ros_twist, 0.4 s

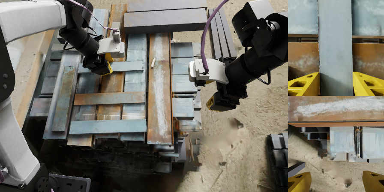R 279 -124 99, -6 41 -91, 100 9 -2, 61. L 396 183 17, 2 -40 -92, -99 -12 3, 39. Camera 52 -2 554, 41 9 -91, 11 -99 -5

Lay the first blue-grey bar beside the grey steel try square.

right_twist: {linear: {x: 0.000, y: 0.000, z: 0.000}, angular: {x: 0.00, y: 0.00, z: 0.00}}
right_gripper: {position: 0.062}
left_twist: {linear: {x: -0.004, y: 0.002, z: -0.013}, angular: {x: 0.02, y: 0.01, z: 0.00}}
left_gripper: {position: 0.000}
